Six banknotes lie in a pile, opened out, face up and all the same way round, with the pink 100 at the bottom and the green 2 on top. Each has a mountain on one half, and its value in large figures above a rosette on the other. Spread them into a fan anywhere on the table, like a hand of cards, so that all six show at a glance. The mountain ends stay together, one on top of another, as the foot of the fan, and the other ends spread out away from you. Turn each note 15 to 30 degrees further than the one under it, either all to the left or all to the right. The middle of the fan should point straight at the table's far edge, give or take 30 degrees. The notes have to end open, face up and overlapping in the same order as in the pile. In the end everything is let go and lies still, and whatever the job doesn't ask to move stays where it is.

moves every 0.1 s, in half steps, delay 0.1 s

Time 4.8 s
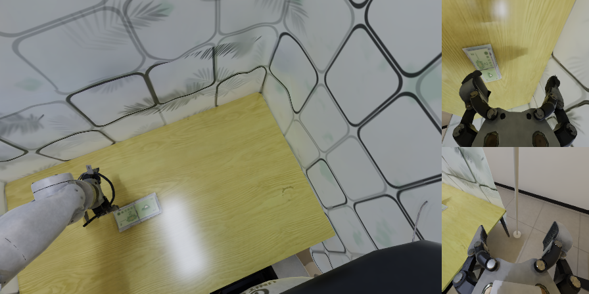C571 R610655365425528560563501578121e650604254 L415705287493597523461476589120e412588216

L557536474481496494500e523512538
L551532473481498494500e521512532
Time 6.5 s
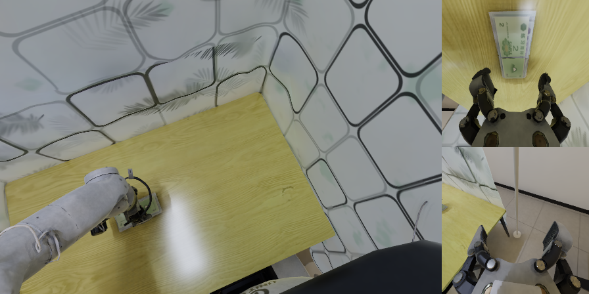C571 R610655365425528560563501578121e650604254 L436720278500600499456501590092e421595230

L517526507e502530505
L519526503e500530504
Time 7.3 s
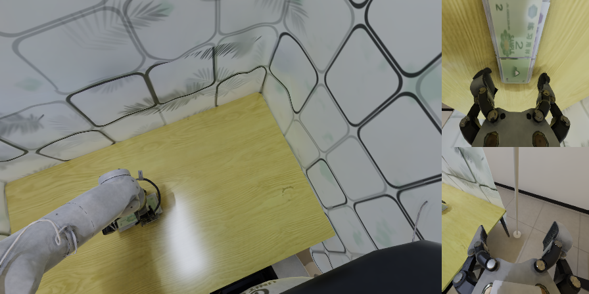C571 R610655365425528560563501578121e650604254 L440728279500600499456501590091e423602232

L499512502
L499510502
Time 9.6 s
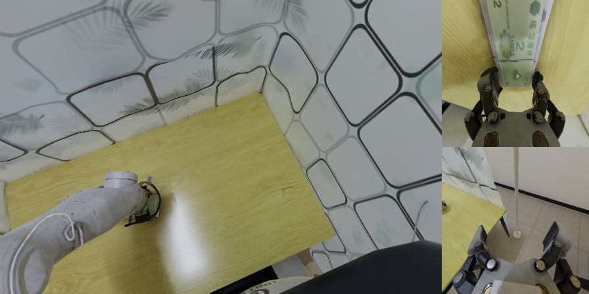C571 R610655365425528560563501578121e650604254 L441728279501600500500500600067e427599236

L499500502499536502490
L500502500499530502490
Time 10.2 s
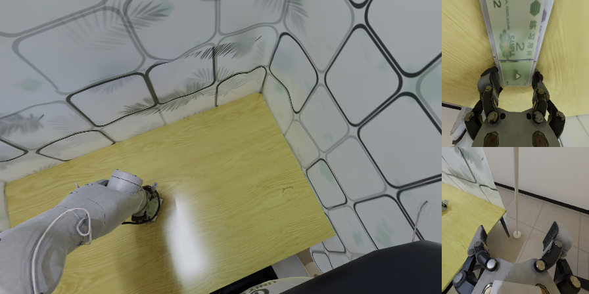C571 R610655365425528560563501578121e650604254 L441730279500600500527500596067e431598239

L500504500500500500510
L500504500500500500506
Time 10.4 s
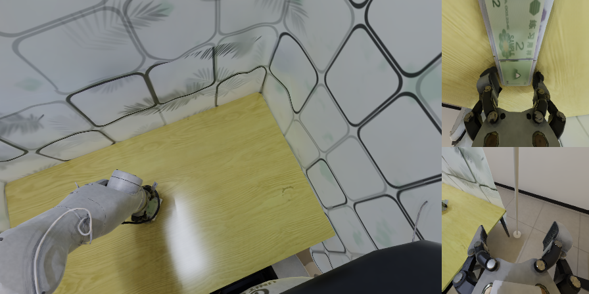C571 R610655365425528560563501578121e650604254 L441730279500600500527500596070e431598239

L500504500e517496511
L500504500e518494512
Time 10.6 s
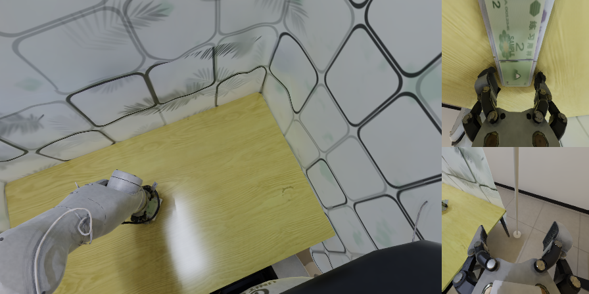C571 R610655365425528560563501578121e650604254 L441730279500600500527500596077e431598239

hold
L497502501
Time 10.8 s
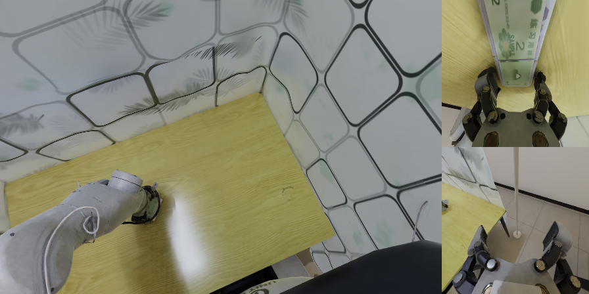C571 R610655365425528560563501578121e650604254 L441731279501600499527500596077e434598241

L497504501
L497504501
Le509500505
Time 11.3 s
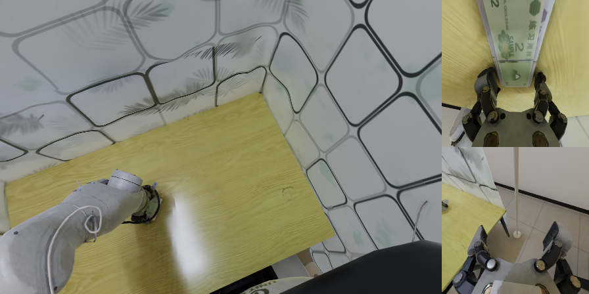C571 R610655365425528560563501578121e650604254 L441731279501600499527500596077e435598241

hold
hold
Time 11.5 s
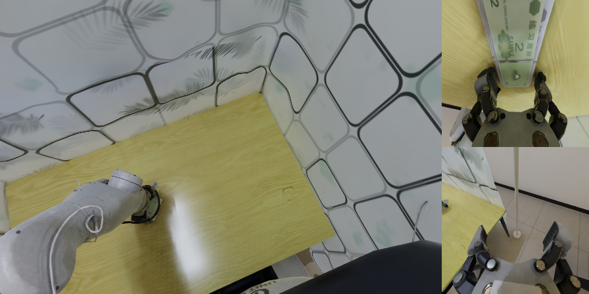C571 R610655365425528560563501578121e650604254 L441731279501600499527500596077e435597241

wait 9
L482492504502500501507
L467482510502500501507
L473484508
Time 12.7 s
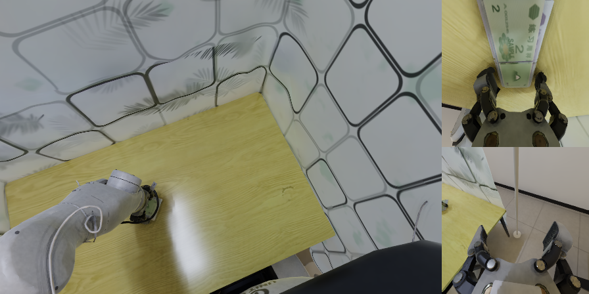C571 R610655365425528560563501578121e650604254 L439730280500600500528500596081e434597241

L490492506
hold
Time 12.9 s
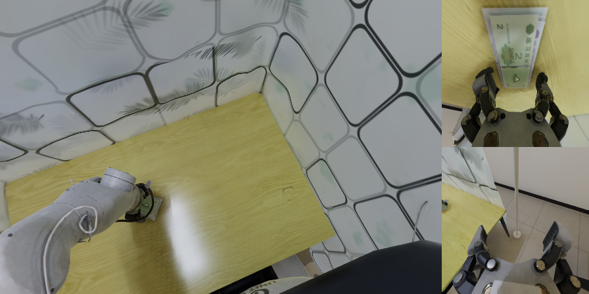C571 R610655365425528560563501578121e650604254 L437729281500600500527500596083e434596240

hold
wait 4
L500500500498500499466
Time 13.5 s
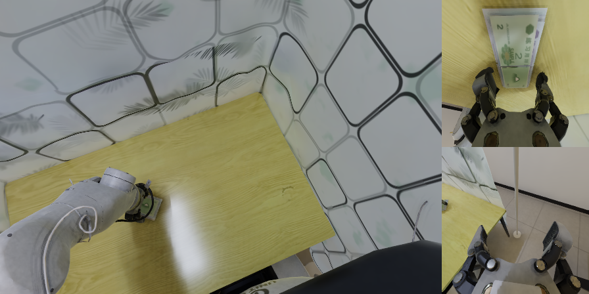C571 R610655365425528560563501578121e650604254 L437728281500600500527500596084e434596240

L501500498500500500466
L499502502502500501478
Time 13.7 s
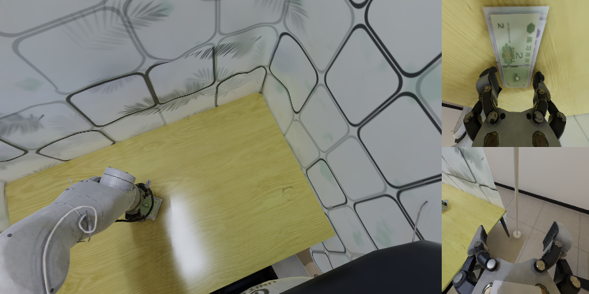C571 R610655365425528560563501578121e650604254 L437728280500600500527500596064e434596240

L503502499500500500494
hold
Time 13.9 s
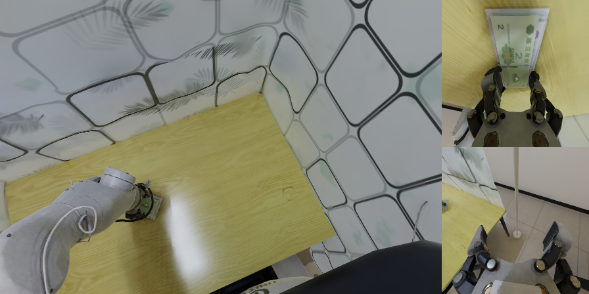C571 R610655365425528560563501578121e650604254 L436728281500600500527500596054e434596240

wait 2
L501502498498500499506
hold
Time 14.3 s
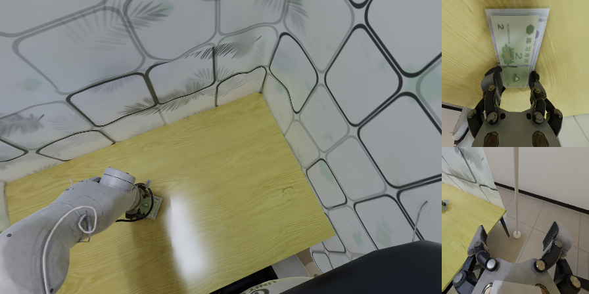C571 R610655365425528560563501578121e650604254 L436728281500600500527500596054e434596240

hold
hold
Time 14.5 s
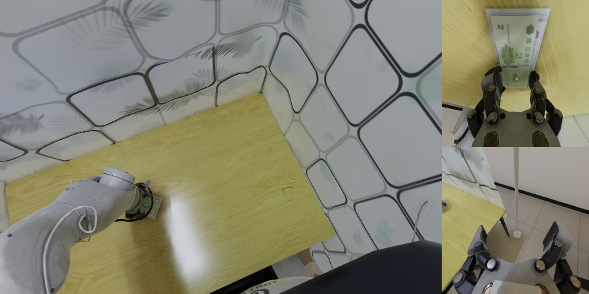C571 R610655365425528560563501578121e650604254 L436728281500600500527500596054e434596240

hold
L501496498
L501492498
L500492500
L498494504
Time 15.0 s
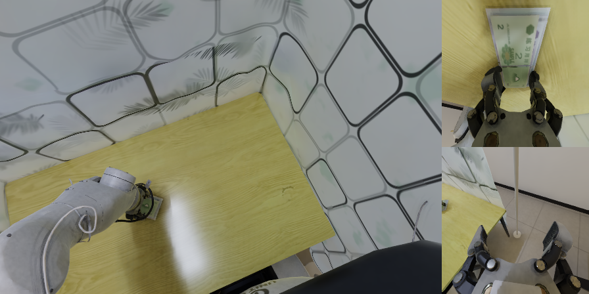C571 R610655365425528560563501578121e650604254 L437728280500600499527500596054e434596240

L498496504502500501537
L498496504502500501537
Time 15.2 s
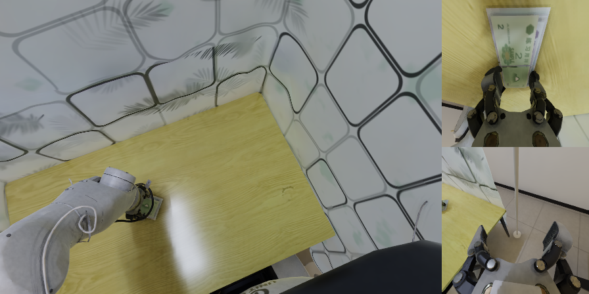C571 R610655365425528560563501578121e650604254 L437728280500600499527500596059e434595240

L498496504500500500525
L498496504500500500506
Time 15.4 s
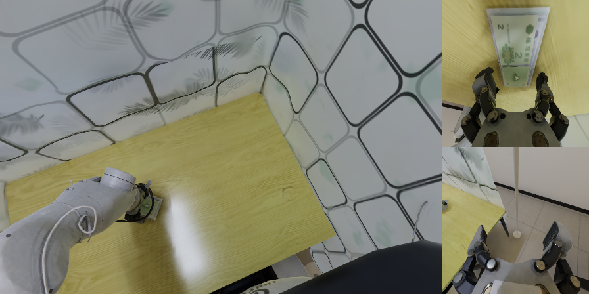C571 R610655365425528560563501578121e650604254 L437728280500600499527500596087e434595240

L496498503
hold
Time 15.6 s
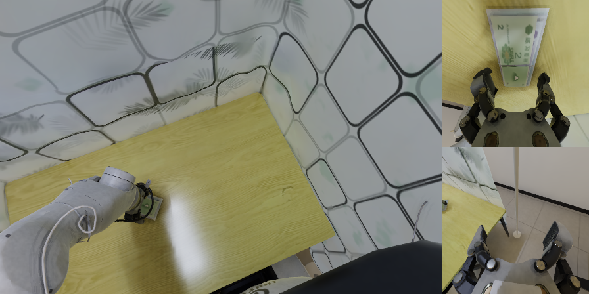C571 R610655365425528560563501578121e650604254 L437727280500600499527500596090e434595240

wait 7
L500504500
L499510502
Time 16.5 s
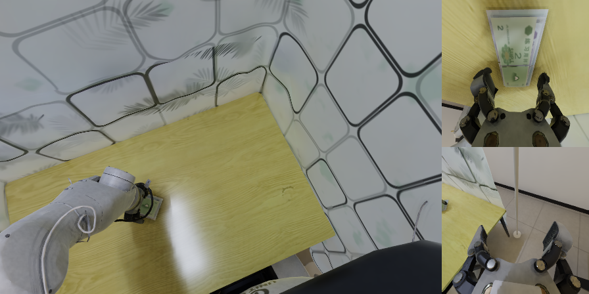C571 R610655365425528560563501578121e650604254 L437727280500600500527500596090e434595240

L500510500
L501506498
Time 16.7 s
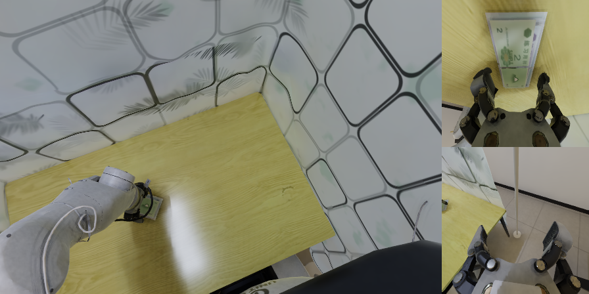C571 R610655365425528560563501578121e650604254 L436728281500600500527500596090e434596240

hold
hold
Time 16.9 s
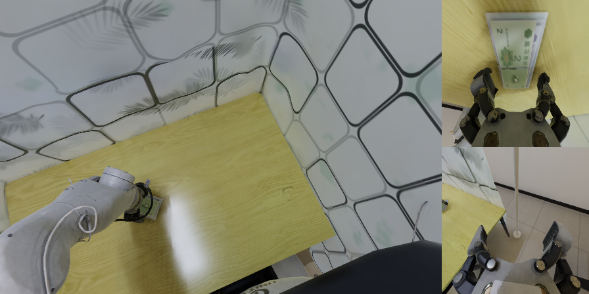C571 R610655365425528560563501578121e650604254 L436728281500600500527500596090e434596240

L504502497500500500460
L504502497500500500460
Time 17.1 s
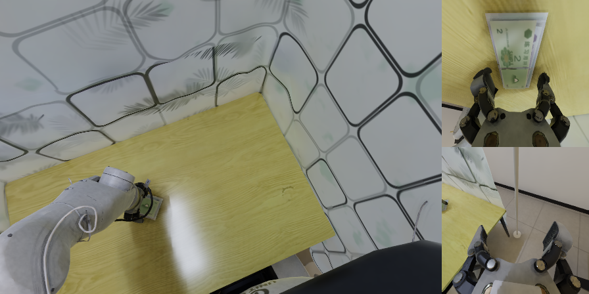C571 R610655365425528560563501578121e650604254 L436728281500600500527500596083e434596240

L502502496500500500473
L501500498500500500491
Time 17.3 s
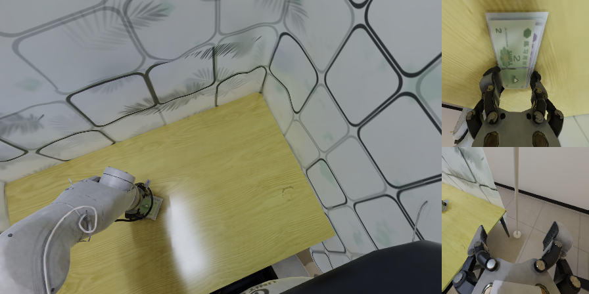C571 R610655365425528560563501578121e650604254 L436728281500600500527500596060e434596240

L501500498500500500491
L501500498500500500491
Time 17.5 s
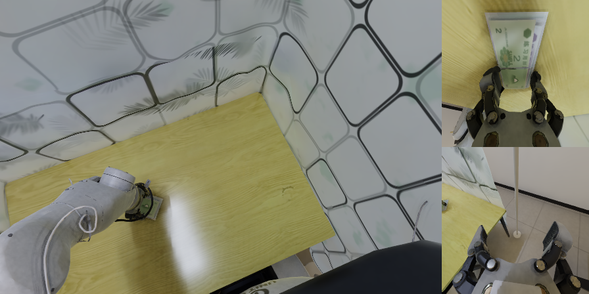C571 R610655365425528560563501578121e650604254 L436729281500600500527500596060e434596240

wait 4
L499494502
L499488502500504500490
L496488507500520500490
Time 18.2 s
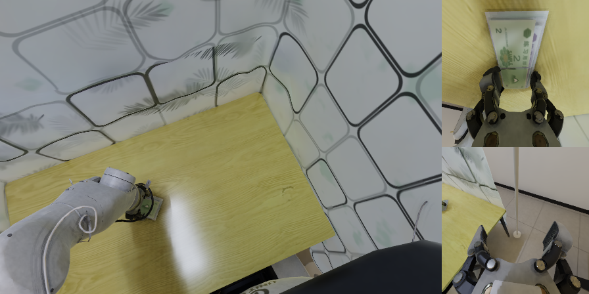C571 R610655365425528560563501578121e650604254 L437728280500600500528500596060e434596240

L492490511500532500490
L492496514502536501490
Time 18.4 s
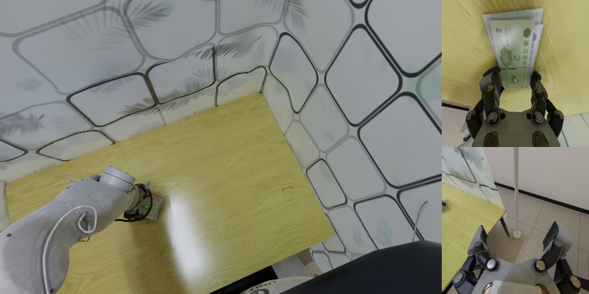C571 R610655365425528560563501578121e650604254 L437727280501600499534500594060e434595240

L491500516502536501490
L494506511499526502490
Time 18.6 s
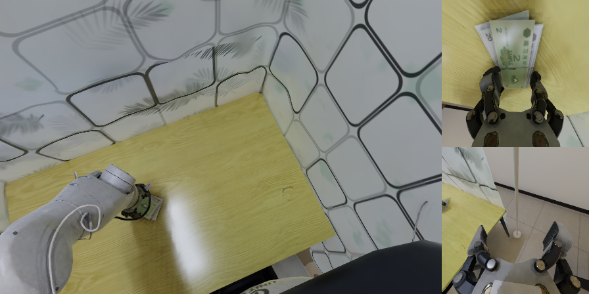C571 R610655365425528560563501578121e650604254 L436727281500600500546500589060e435595241

L493510508501516503490e520508513
L498508504500508500490
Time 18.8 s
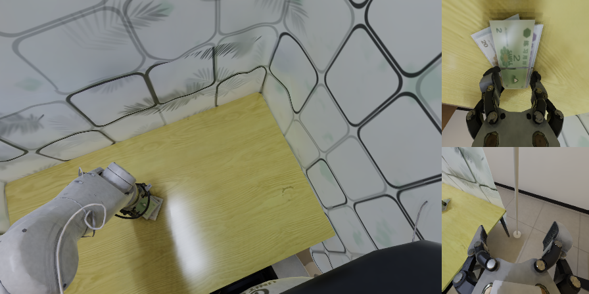C571 R610655365425528560563501578121e650604254 L436728283500600500556500583060e437596242

L497502501
L496500503502500501540
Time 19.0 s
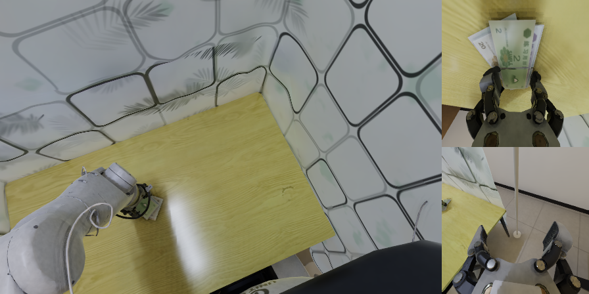C571 R610655365425528560563501578121e650604254 L436728283500600499558500581060e439596243

L498500504502500501540
L515504494500488500530
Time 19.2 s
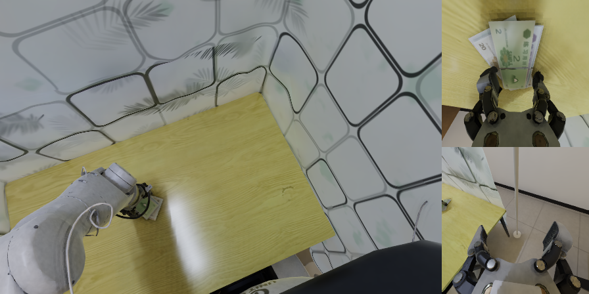C571 R610655365425528560563501578121e650604254 L435728283500600500558500581079e439596243

L529510489500474500511
L526508489500484500500
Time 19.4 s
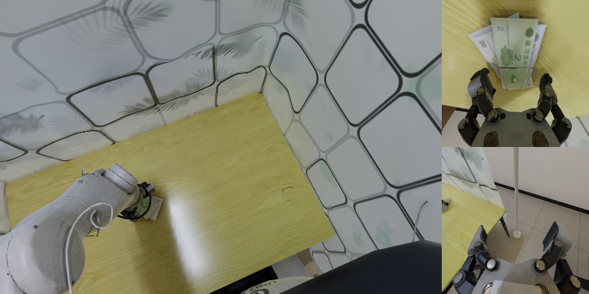C571 R610655365425528560563501578121e650604254 L436729283499600500555500584098e439596243

L524504490498486499500
L524500490500480500500
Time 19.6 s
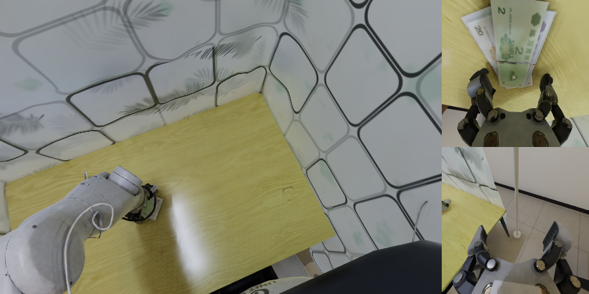C571 R610655365425528560563501578121e650604254 L439730281499600500549500587100e438596243

L526498489501482498500
L515498494501490498500e511492504
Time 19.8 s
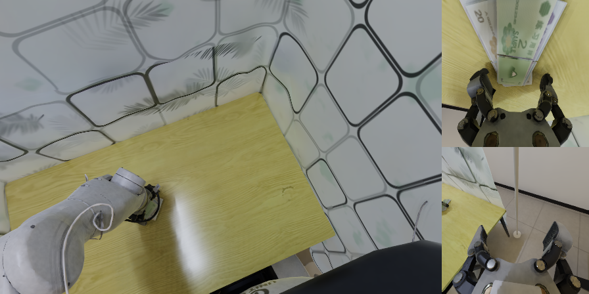C571 R610655365425528560563501578121e650604254 L442730280500600500540501591100e438596243

L510498499500492500500e515492506
L509498496499492502500
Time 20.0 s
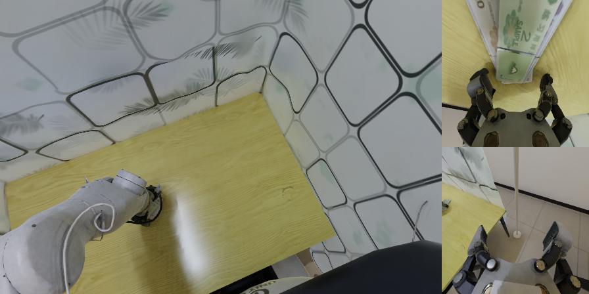C571 R610655365425528560563501578121e650604254 L443730279501600500537500593100e439595243

L513498493500490500500
L516498495502490501500
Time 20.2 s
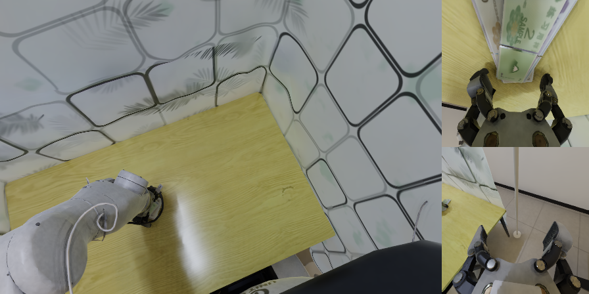C571 R610655365425528560563501578121e650604254 L444730278500600499533501594100e440595244

L515498497502490501500
L513498498501492498500
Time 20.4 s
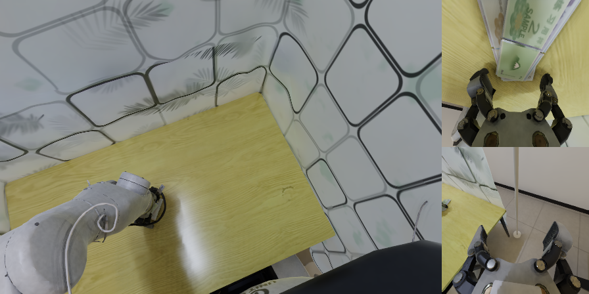C571 R610655365425528560563501578121e650604254 L445730278499600499530501595100e440595244

L506498501
Le507498504
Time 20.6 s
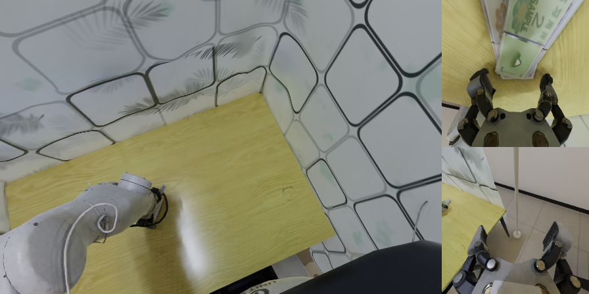C571 R610655365425528560563501578121e650604254 L447730277500600499528501596100e440595243

L503498504e509498505
L499498502
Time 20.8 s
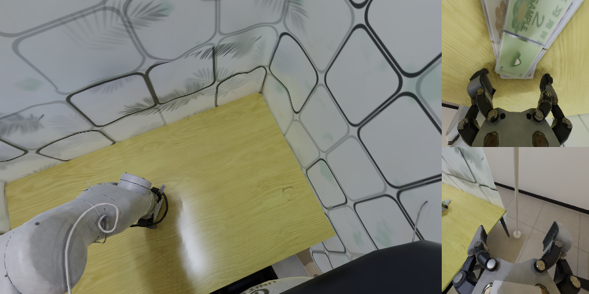C571 R610655365425528560563501578121e650604254 L447730277500600500527500596100e440594244

L499500502500500500460
L499500502500500500460
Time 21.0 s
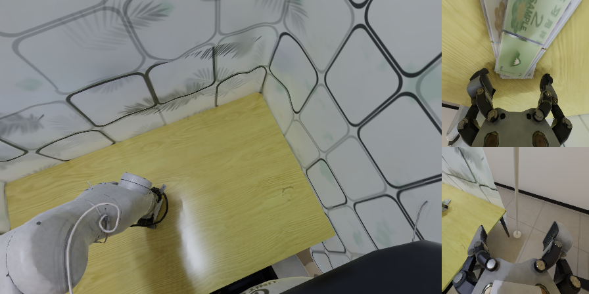C571 R610655365425528560563501578121e650604254 L447730277500600500527500596093e440594244

L499500502500500500463
L500500500500500500482
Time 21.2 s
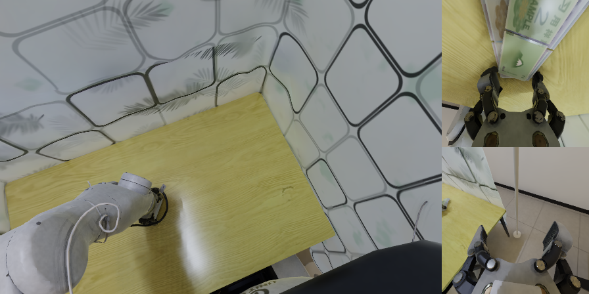C571 R610655365425528560563501578121e650604254 L447730278500600500527500596065e440594244

L500500500500500500489
L500500500500500500489
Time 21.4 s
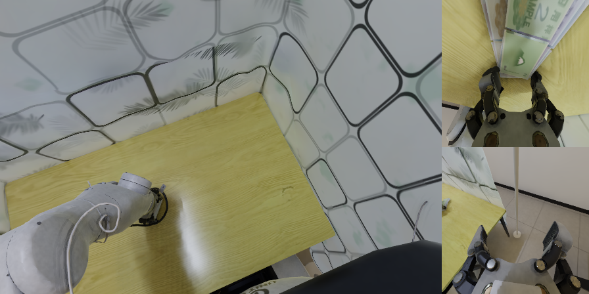C571 R610655365425528560563501578121e650604254 L447730278500600500527500596062e440594244

L500500500500500500489
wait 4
L501494498
L501488498500504500490
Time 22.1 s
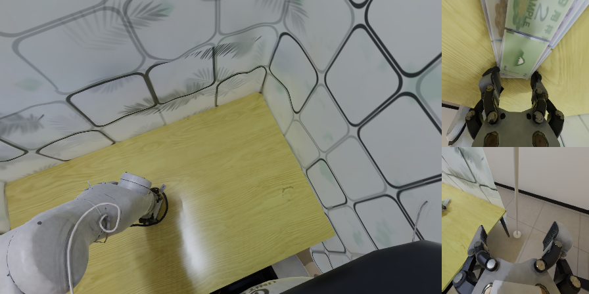C571 R610655365425528560563501578121e650604254 L447730278500600500527500596062e441594244

L505490496500520500490
L507494492500534500490
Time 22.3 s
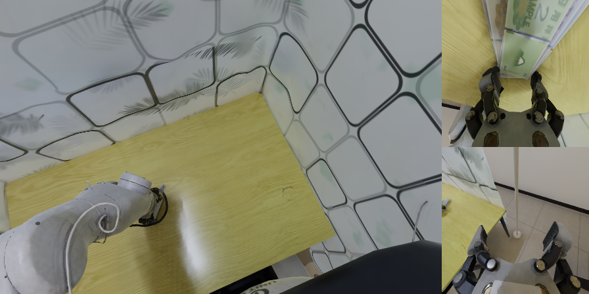C571 R610655365425528560563501578121e650604254 L447728277500600500531500595062e441593244

L507496492500522500490
L505498491499520502490
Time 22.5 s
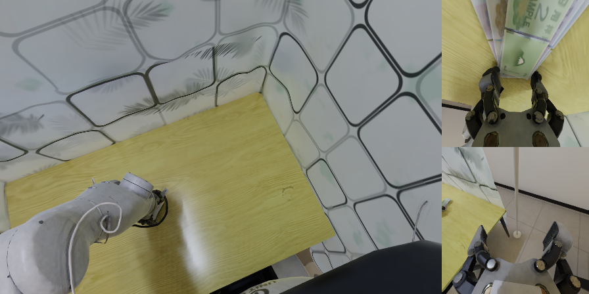C571 R610655365425528560563501578121e650604254 L448728277500600500541500591062e442592244

L506502489499530502490
L507502492500522500490
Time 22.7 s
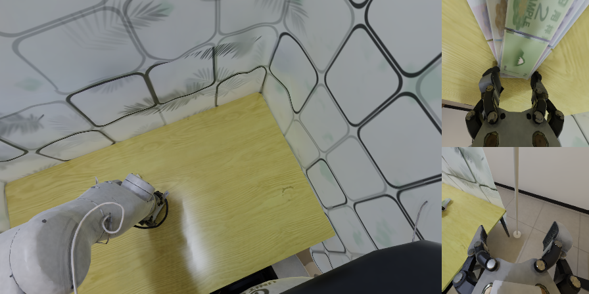C571 R610655365425528560563501578121e650604254 L448728276500600500549500587062e443591244

L503506495500514500490
L503508495500514500490
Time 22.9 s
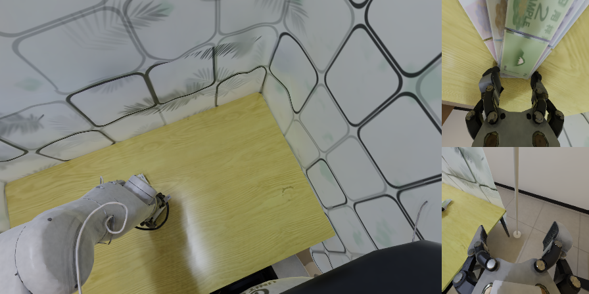C571 R610655365425528560563501578121e650604254 L449728275500600500554500584062e444591245

L503506495500508500514
L501504498500502500511e513500505
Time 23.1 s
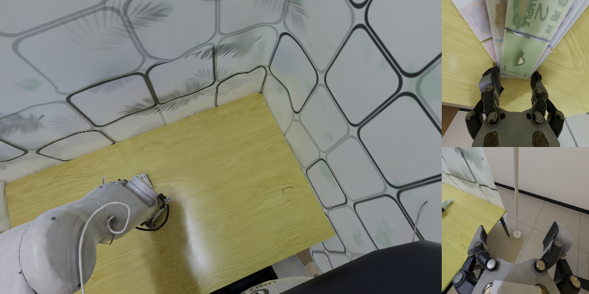C571 R610655365425528560563501578121e650604254 L449729275500600500559500581063e445592245

L501502498500500500507e513500505
L501500498
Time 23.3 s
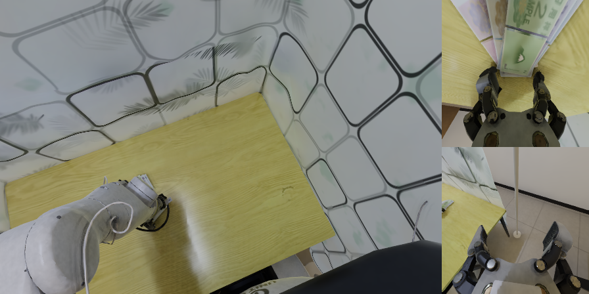C571 R610655365425528560563501578121e650604254 L449729274500600500559500581072e445592246

hold
hold
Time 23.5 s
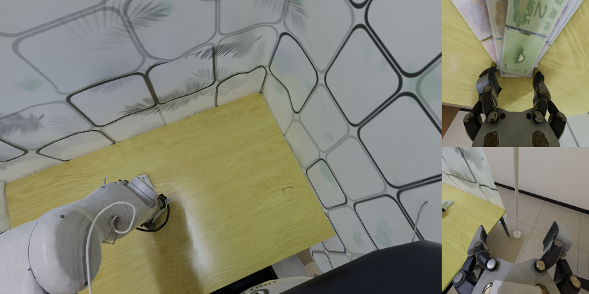C571 R610655365425528560563501578121e650604254 L449729274500600500559500581072e446592246

hold
hold
L500500500500500500477
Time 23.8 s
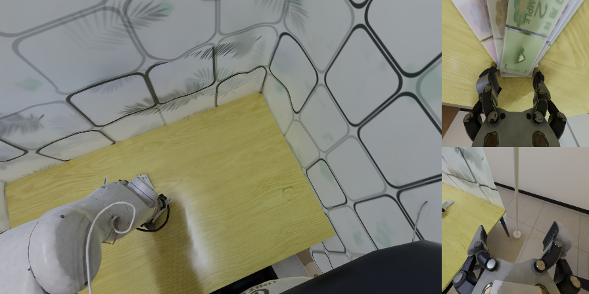C571 R610655365425528560563501578121e650604254 L449729274500600500559500581072e446592246

L500500500500500500477
L500500500500500500487
